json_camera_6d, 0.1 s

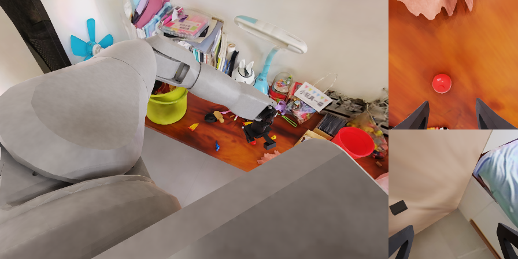R 648 562 785, 74 2 67, 48 68 -56, 89. L 277 42 905, 2 55 84, -92 34 -20, 49. Base. Head 63 59. Camera 857, -1 -51 -86
{"right": {"position": [0.648, 0.562, 0.785], "rotation": [0.466, -0.735, -0.492, 0.480, 0.678, -0.557], "gripper": 0.089}, "left": {"position": [0.277, 0.042, 0.905], "rotation": [0.392, 0.766, -0.510, -0.920, 0.341, -0.195], "gripper": 0.049}, "base": [0.000, 0.000, 0.000], "head": [1.092, 1.030]}

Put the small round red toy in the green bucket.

{"right": {"position": [0.648, 0.562, 0.785], "rotation": [0.466, -0.735, -0.493, 0.479, 0.678, -0.558], "gripper": 0.089}, "left": {"position": [0.282, 0.046, 0.908], "rotation": [0.393, 0.766, -0.509, -0.919, 0.342, -0.195], "gripper": 0.050}, "base": [0.000, 0.000, 0.000], "head": [1.092, 1.031]}
